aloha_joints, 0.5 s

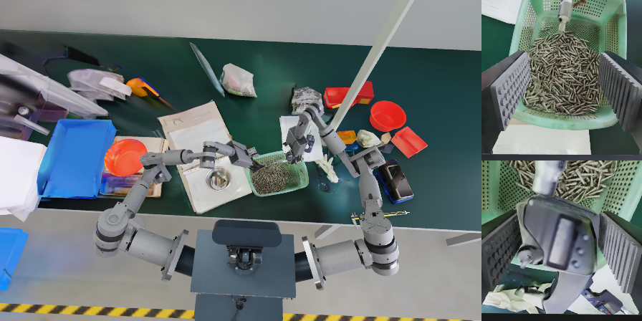R joints -35 75 69 -83 51 117 -72, 489 -209 167, 0 0 -100, 88 48 0, 52. L joints 20 90 -43 -100 -52 79 -27, 420 -51 245, 23 -59 -77, -93 -37 1, 50. Camera -131 14 1319, 45 1 -89, 5 -100 1
[0.343, 1.564, -0.742, -1.754, -0.900, 1.382, -0.473, 0.62, -0.615, 1.307, 1.201, -1.456, 0.891, 2.038, -1.250, 0.65]

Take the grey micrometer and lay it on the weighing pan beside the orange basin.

[0.348, 1.576, -0.756, -1.750, -0.889, 1.397, -0.459, 0.64, -0.559, 1.382, 1.141, -1.371, 0.874, 1.993, -1.381, 0.14]
